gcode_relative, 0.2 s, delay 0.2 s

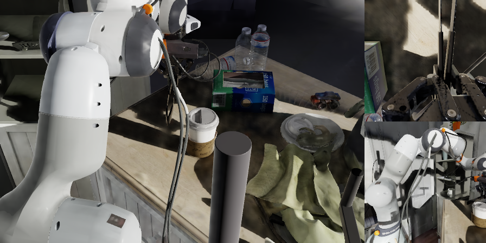R 682 -216 88, 2 1 -100, 15 99 1, 20. Camera -445 -163 836, 78 -6 -63, -7 -100 0

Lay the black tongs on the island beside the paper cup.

G91 G1 X-0.1 Y-0.2 Z0.4 A0.0 B0.0 C0.0 S0.1
